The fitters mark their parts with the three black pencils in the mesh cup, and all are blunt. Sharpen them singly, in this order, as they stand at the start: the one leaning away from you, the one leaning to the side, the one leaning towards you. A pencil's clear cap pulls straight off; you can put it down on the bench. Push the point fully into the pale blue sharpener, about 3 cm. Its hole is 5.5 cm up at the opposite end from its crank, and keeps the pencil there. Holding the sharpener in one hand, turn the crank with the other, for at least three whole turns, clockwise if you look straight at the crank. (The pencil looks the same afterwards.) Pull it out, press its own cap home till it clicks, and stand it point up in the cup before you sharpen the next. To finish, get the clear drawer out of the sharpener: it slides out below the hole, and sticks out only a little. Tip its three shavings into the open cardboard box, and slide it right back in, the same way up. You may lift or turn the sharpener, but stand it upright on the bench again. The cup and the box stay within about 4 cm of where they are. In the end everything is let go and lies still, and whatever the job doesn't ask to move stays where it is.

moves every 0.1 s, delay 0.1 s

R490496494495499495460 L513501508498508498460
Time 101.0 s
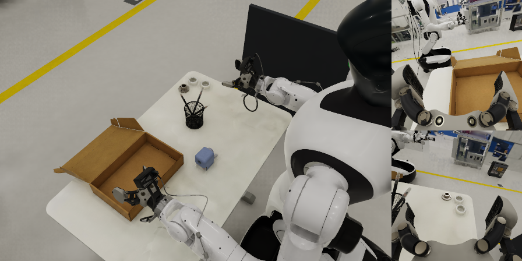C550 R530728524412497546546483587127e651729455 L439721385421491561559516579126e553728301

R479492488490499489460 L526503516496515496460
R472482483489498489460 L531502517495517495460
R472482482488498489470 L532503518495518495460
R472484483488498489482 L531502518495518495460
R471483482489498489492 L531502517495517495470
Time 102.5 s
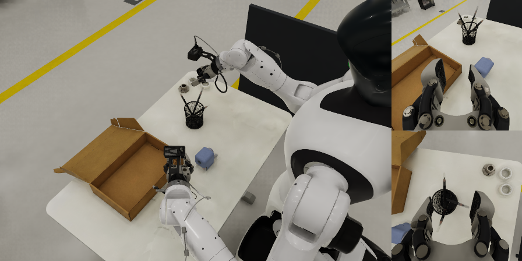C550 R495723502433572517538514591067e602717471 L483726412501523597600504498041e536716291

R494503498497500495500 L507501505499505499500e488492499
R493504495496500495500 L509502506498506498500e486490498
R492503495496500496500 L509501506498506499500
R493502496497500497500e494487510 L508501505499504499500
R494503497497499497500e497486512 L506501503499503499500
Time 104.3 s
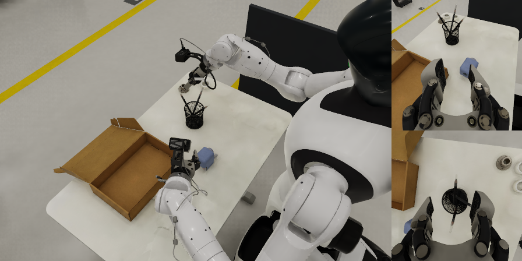C550 R489724499442581509539518590067e594706478 L490727417516526595599500483041e527712293

hold
R493513503500501500467
R486525506499501500467
R486529505498500499478
R488523504498500499494
R489518503e494494501
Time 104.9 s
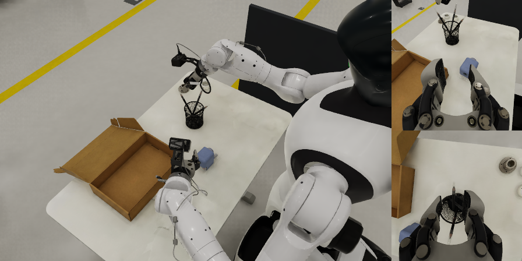C550 R483734502442581508540519590035e592705476 L490727417516526595599500483041e527712293

R491515502e496494502
R495511503
R496509502
R495507500
R495507500
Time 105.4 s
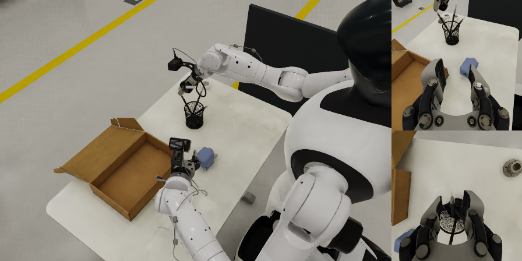C550 R480739503442581508540520589035e590703476 L490727417516526595599500483041e527712293

R495506499
R496506500
R496506500
R497505500
R498502499500501500466
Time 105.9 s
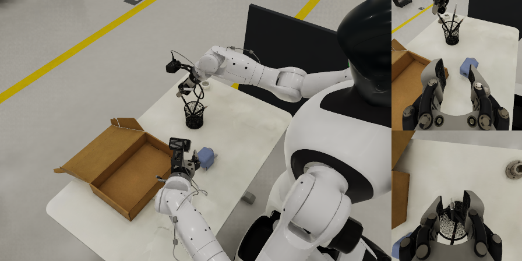C550 R478742503442581508540520589035e588703475 L490727417516526595599500483041e527712293

R499500500500501500466
R500500499500500500478
R500500500500500500491
R500500500500500500491
R500500500500500500491
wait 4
R498487501 L504504508505500505495
R496475503 L507507515511501510495
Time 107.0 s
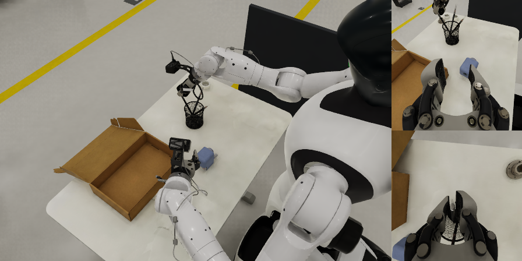C550 R478741503443582508541520589010e587701475 L490727418515524596599504483040e528713294

R494464504 L510509516513501509500
R494463504 L507508514511501508500e504508508
R495465504 L506507512509501507500e498502505
R496465502499500502491 L506508511509501508500
R497464500 L507507512510501508500
